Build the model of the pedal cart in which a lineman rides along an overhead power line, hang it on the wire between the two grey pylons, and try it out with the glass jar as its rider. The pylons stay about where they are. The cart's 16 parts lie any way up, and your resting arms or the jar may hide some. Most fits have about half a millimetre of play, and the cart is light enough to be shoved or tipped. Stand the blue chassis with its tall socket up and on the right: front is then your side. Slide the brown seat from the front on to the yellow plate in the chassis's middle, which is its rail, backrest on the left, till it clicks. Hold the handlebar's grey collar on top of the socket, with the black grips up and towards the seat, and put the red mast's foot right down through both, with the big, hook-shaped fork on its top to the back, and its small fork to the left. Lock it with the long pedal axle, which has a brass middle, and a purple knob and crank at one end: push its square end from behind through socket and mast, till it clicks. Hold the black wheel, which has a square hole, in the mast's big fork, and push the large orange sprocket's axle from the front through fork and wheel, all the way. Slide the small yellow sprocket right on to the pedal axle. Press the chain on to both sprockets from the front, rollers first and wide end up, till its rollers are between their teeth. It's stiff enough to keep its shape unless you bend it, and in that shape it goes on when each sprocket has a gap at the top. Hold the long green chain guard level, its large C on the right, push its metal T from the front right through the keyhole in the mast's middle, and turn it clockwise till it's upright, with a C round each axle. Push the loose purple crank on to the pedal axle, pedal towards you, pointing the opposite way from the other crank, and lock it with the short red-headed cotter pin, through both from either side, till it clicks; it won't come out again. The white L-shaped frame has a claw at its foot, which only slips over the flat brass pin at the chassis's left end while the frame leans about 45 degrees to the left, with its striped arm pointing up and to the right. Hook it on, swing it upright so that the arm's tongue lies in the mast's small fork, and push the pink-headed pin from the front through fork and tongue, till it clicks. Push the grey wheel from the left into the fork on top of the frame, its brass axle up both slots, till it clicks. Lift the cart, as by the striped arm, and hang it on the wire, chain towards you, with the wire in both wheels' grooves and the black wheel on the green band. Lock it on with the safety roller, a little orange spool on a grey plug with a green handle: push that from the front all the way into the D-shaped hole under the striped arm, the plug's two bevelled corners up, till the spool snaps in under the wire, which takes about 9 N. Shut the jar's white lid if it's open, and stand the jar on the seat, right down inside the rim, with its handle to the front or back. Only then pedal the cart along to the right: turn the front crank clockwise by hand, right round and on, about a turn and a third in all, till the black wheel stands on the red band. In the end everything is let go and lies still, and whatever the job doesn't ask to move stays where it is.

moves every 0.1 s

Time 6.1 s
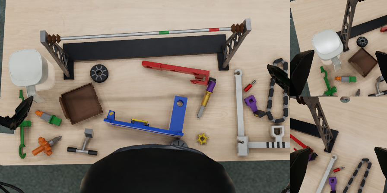C579 R571656302465561571592508539082e566638232 L437655285532558575593497462082e446643218

L514505498497507501460
L529509496494515503460
L537511494492521505464
L538511493492522506483
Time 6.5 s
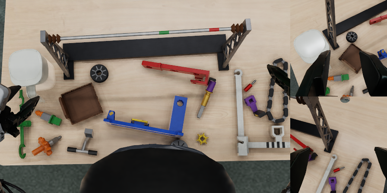C579 R571656302465561571592508539082e566638232 L446658283542564564585496447035e445642217

L537512493493522507494e486490496
L537512493494522507500e485489498
L537512493495522507500
L538511493495522506500
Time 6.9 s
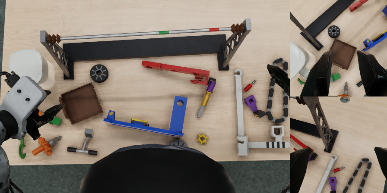C579 R571656302465561571592508539082e566638232 L458662280551573546568498427032e440639218

L535511493496522508500
L533512494496521509500
L532514493496520510500
L533514492496520510500
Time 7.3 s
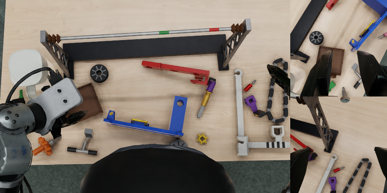C579 R571656302465561571592508539082e566638232 L470666278553580529546501411032e438638223

L533516491497520510500
L533517491497520511500
L533518490497520512500
L533519490497520512500
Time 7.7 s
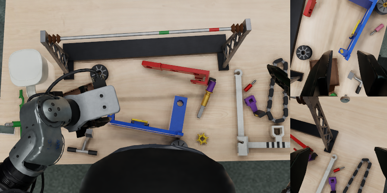C579 R571656302465561571592508539082e566638232 L481670276549586515525503403032e438637232

L532522488497519512500
L532524488497518512500
L521518491498512509500
L519518492498511509500
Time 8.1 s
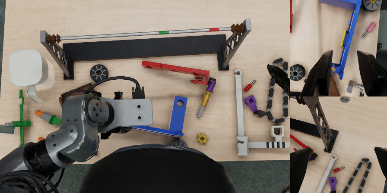C579 R571656302465561571592508539082e566638232 L493677272539592502501501400032e444639243

L520517493499510508500
L523516495499510508500
L514513496500507507500
L511511498500505506500
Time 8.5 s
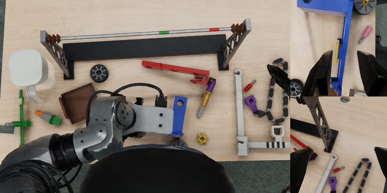C579 R571656302465561571592508539082e566638232 L499682269532595496490499400032e450640248

L510509499501504504500
L510507501501504503500
L508505502502503503500
L508503502502503503500
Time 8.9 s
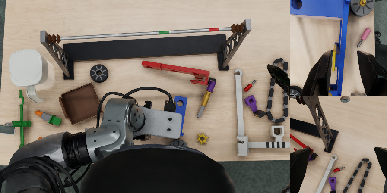C579 R571656302465561571592508539082e566638232 L503685268527596494485498401032e454641250

L506502503502502502500
L504502503
L506502503501502501500
L508502503502503501500
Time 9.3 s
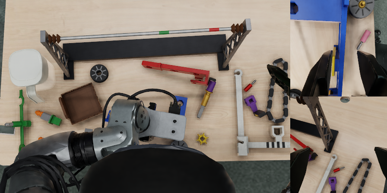C579 R571656302465561571592508539082e566638232 L504687267525597493483497402032e456641251

L506501503
L503500503
L502498505
L503498505
L503498504
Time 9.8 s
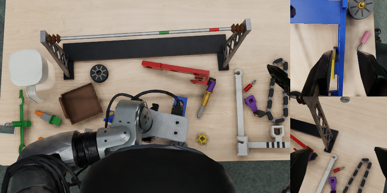C579 R571656302465561571592508539082e566638232 L505688267524597492482497402032e457641251

L503497504
L502497504
L502497504
L502497504
L502497504
L503497504
L503497504
L502497504
L502497505
L502497505
L503497504
L503497504
L502497504
L502497505
L502497505
L502497504
L502497504
L502497504
L502497504
L503497504
L502497504
L501498503
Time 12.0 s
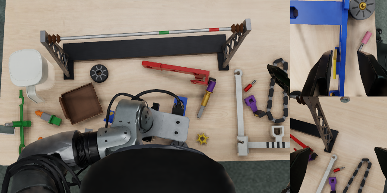C579 R571656302465561571592508539082e566638232 L505687267524597494481498402032e458641251

L501499502
L501499502
L501499502
L501499502
L501499502
L501499502
L503506501
L505513501
L504513500501499500500
L503512500
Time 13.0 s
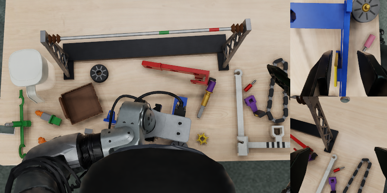C579 R571656302465561571592508539082e566638232 L506690268524597495481499402032e459642250

L503511500
L503511500
L502509499
L502509498
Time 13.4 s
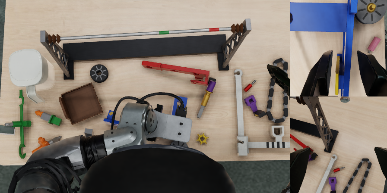C579 R571656302465561571592508539082e566638232 L507694268524597496481501402032e460643249

L502508498
L502507498
L502506497
L502506497
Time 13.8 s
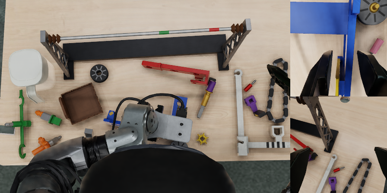C579 R571656302465561571592508539082e566638232 L508696268524597497481501402032e461644248

L502504497
L501502498
L501501497499499499467
L501501497499499499467
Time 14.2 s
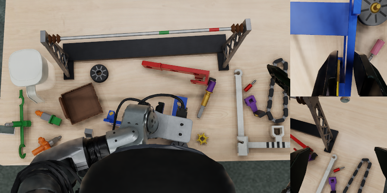C579 R571656302465561571592508539082e566638232 L508697268524597496482501402013e461644248

L501500497499500499482
L501500499499500500492
L501500499499500499492
L501500499499500500492
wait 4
R494490493504493502478 L501496499
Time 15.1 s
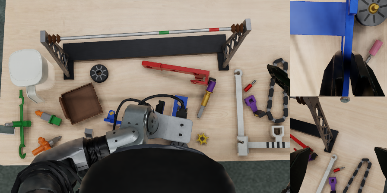C579 R571656302465561571592508539082e566638232 L508697268524597496482500402008e461644248

R487480486508486503478 L500491500
R483471483512480503489 L500484501
R482467484514479503500e513492483 L502478502
R481468484514479503500e514491483 L502478502
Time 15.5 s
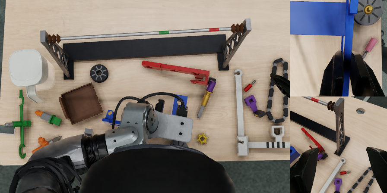C579 R565648295447552568581506558061e568637227 L508692267524597494483499402008e460643250

R478467484514479503500 L501481501
R477467485515479503500 L496480506507499499492
R479469485514480501500 L491477513512498498492
R482473486513482500500e510491492 L486471519516497497492
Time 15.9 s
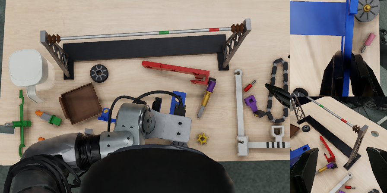C579 R558639291432540561566499575061e570636224 L506687268524597499484503401008e458641251

R483476488512484500500e512489492 L484467522518496497492
R484480490510486500500 L487468520517497497492
R482480492511486501500 L486468521517496498492
R482480492511486500500 L484468522518496499492
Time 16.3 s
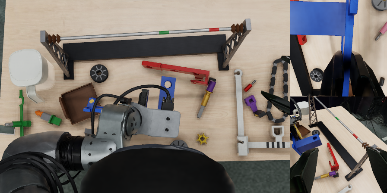C579 R552631287421533551550487586061e573633223 L499676275525595520489523403008e452638253

R484482493510487500500e509491498 L485471521517496499492e488493500
R482482493510487499500e511489498 L485470521518496499492e488494498
R479482494511486500500 L483467524520496499492
R481484496510488501500 L483469525519496499492
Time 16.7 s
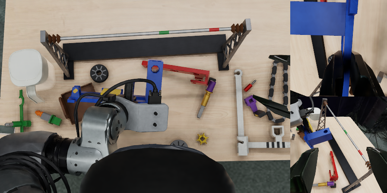C579 R545626285414529542535475590061e576630223 L493668282523590537493540409008e447635253

R478483496511487500500 L485469523519497499492
R475483496512486499500e508490508 L484466524521497500492
R478486497510488499500e510487504 L485469523520496500492e490498492
R473487499510488501500 L486469521519497500492e491502488
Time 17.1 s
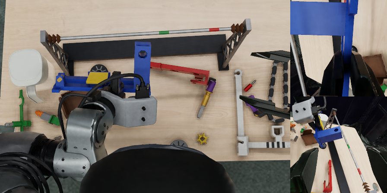C579 R538621284409527532522464591061e578628226 L488660287521583552495554416008e443632253

R467487502511488504500 L484468522520497500492
R469488503510489503500 L483466525522496501492
R469493505509492504500e497500515 L487468521521497501492
R466495507508494506500e494503515 L487471518519498501492
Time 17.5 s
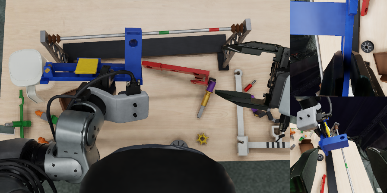C579 R526617285404519522511453588061e576629233 L483653292519572566496568427008e440632249

R460496508509494508500 L484469519520497502492e492503485
R473497507506497506500 L490475515515498501492e497506486
R477500507504499507500 L489470517519498502492
R477500509504500508500 L482463522525497504492
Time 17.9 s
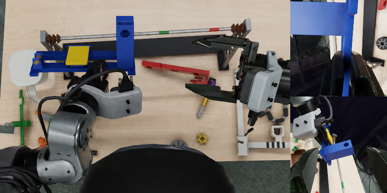C579 R515617287402509519512448585061e572632237 L480647296516562577496578438008e438633244

R479499508504500508500 L480460521528497505492
R485500506503501506500 L484460518528498504492
R493500504501501503500 L488461515528499505492
R497499503 L488462514529500506492
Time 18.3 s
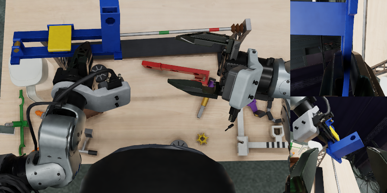C579 R510617289402503520515447583061e568635238 L474638302512540591492592461008e435631240

R500498502 L491463512529501507492e495500484
R500498502 L491466510528500507492e497502485
R500497502 L496467508528501507492
R500497502 L497464507530502509492
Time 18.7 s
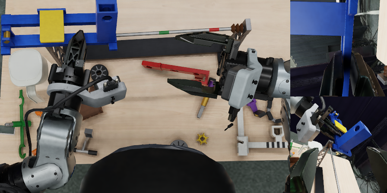C579 R510617289402503520515447583061e568635238 L473632305512516598485598486008e434632235

R500498501 L500469503529502509492
R500498501 L503473500528503510492
R500498501 L508477498528504510492
R500498501 L512482496527505511492
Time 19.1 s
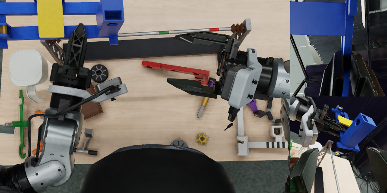C579 R510617289402503520515447583061e568635239 L475626306516490598475596514008e434632233

R501498501 L515487493526506511492
R501498501 L516490491525507512492
R500498501 L518493490522507511492
R500498501 L517495491519506510492
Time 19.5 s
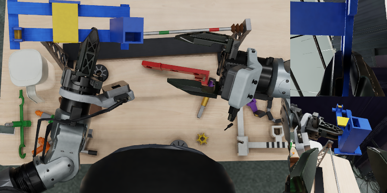C579 R510617289402503520515447583061e568635239 L480627304526471592466587537008e436635233

R501498501 L515495491517506508492
R501498501 L510493493514504506492
R500498501 L508493494512503504492
R500498501 L507493494510503504492
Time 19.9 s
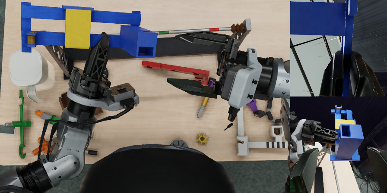C579 R510617289402503520515447583061e568635239 L484628303532464587463580547008e438637233

R501498501 L507493494510503504492
R501498501 L506493495510503503492
R500498501 L506493495509503503492
R500498501 L506494495509503503492
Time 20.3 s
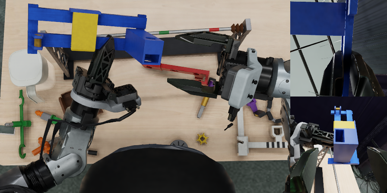C579 R510617289402503520515447583061e568635239 L486629302536460584462576552008e439638234

R501498501 L504493495507502502492
R501498501 L502491496506501501492
R500498501 L500490497506501500492
R500498501 L500490497505501500492
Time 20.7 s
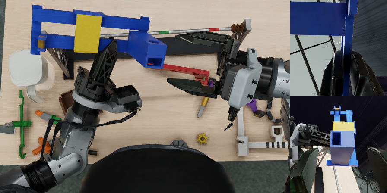C579 R510617289402503520515447583061e568635239 L487629302538459583462575554008e439638234

R500498501 L500490497505500500492
R500498501 L499491498504500500492
R501498501 L499490498505500500492
R501498501 L500490497505500500492
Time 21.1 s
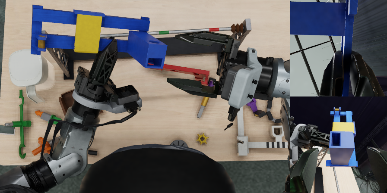C579 R510617289402503520515447583061e568635239 L487630302538460583462575554008e439638234

L500490497505500500492
L500490497505500500492
L499490498505500500492
L499489498505500500492
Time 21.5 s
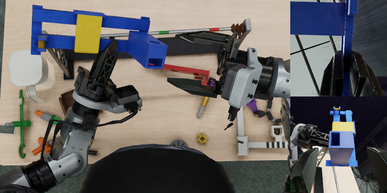C579 R510617289402503520515446583061e568635239 L487629302538459583461575554008e439638234

L499491498505501499492
L499491498504501499492
L499493498504500500492
L498494500
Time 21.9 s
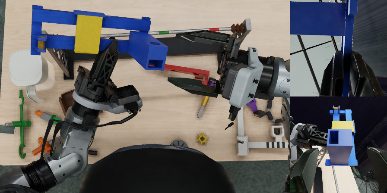C579 R510617289402502520516446583061e568635239 L487629301538458582462574556008e439638234

L498494499
L499494499
L499493499
L499494499
L499494499
L499494499
L499494499
L499493499
L499494499
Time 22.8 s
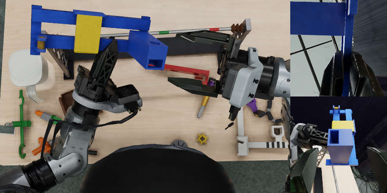C579 R510617289402502520516446583061e568635239 L487628301538457582462573556008e439638234

L499496499
L499496499
L499496499
L499496500
L499497500
R493503501501501501500 L499497500
R488505502 L499497500
R489506502 L498497500
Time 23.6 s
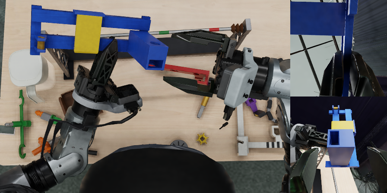C579 R508617290402501521517446582061e567636239 L487628301538457582462573557008e439638234

R489504502501501500500 L499497500
R489503502 L499497500
R488502502 L498497500
R490502501 L498497500
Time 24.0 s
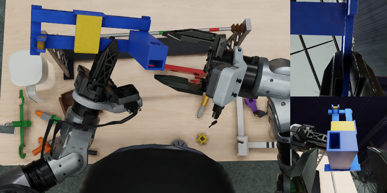C579 R505618291402500521518445582061e565637240 L487628301538456581462573557008e439638234

R490502501 L499497500
R490502501 L499497500
R491501501 L499497500
R493501500 L499497500
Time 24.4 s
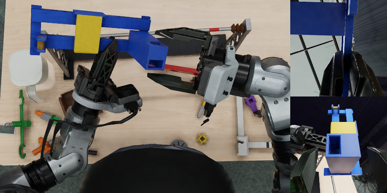C579 R502618291402500522518445582061e564637241 L487628301538456581462573557008e439638234

R494501500 L499497500
R496501500 L499497500
R497500499 L499498500
R498500499500500500460
